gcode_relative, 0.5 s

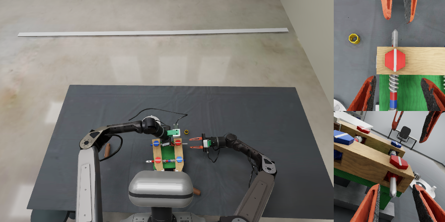R 445 -160 130, -4 100 -5, 91 5 42, 35. L 445 -43 187, 1 -50 -87, -100 -2 0, 49. Camera 52 -24 1212, 50 1 -87, -1 -100 -2

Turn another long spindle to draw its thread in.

T1 G91 G1 X2.4 Y-2.3 Z-6.4 A1.1 B0.5 C-0.4 S34.4
T2 G91 G1 X0.0 Y0.0 Z0.0 A0.0 B0.0 C0.0 S49.5
